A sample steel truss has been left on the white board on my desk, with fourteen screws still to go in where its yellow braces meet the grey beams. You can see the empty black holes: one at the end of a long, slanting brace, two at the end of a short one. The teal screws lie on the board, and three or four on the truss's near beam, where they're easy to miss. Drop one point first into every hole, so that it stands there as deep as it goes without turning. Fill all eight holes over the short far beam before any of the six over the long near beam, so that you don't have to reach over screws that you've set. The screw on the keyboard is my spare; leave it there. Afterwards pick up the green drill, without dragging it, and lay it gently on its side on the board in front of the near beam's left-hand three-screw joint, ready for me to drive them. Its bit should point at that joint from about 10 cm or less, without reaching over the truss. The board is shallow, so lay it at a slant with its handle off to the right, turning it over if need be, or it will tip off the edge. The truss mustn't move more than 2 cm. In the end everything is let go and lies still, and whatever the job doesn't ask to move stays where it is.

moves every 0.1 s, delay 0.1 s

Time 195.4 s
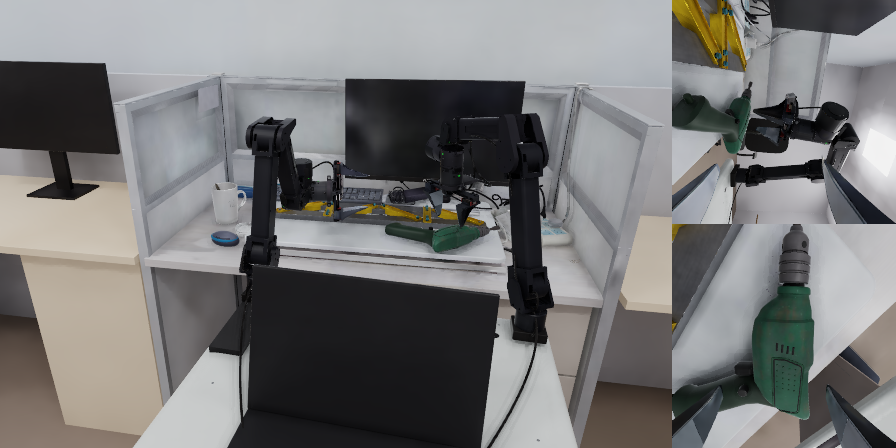C522 R578628556508600505550501413088 L524617578600498499499401515086

R502500496 L500499503
R502500498 L500499502
hold
hold
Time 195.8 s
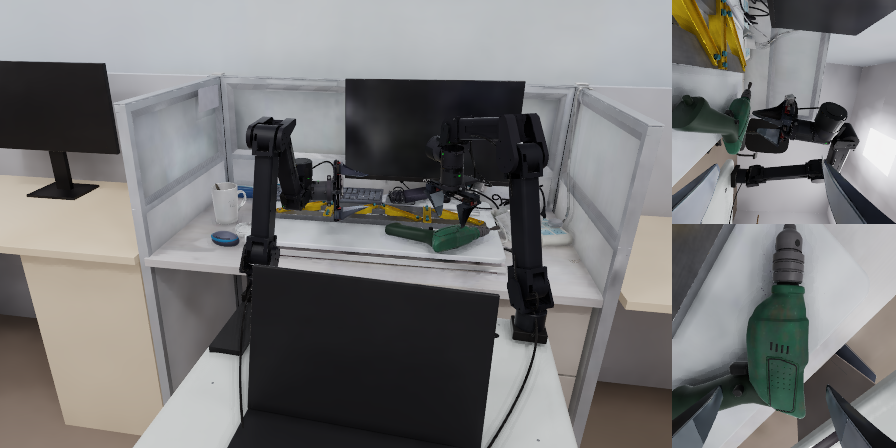C522 R578628555508600504550499413088 L524616578600498499498401514086

hold
R502507499
R502513499
R502517501
R501518503
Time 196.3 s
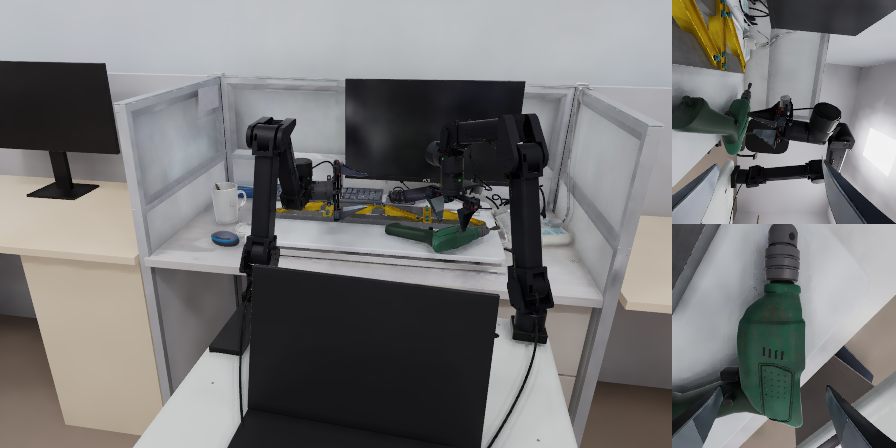C522 R579632554509600502550497413088 L524616578600498499498401514086

R501518504
R501518504
R500511504
R500510503
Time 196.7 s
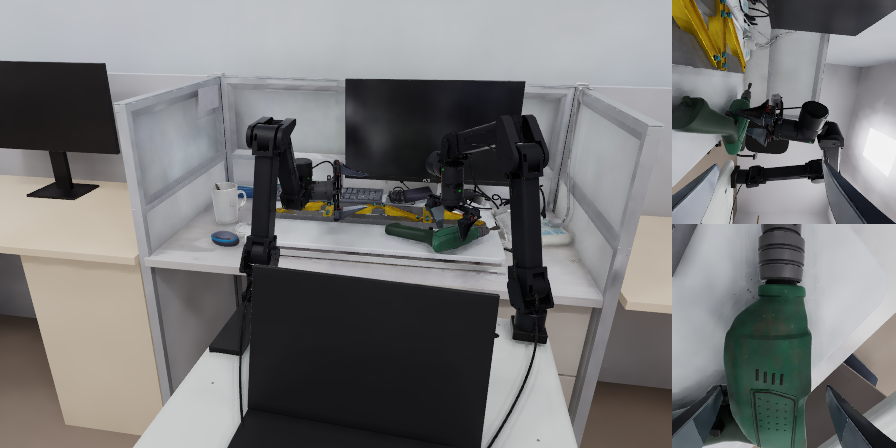C522 R580639554509600503549498413088 L524616578600498499498401514086

R500511503
R500511502
R500509502
R500508502
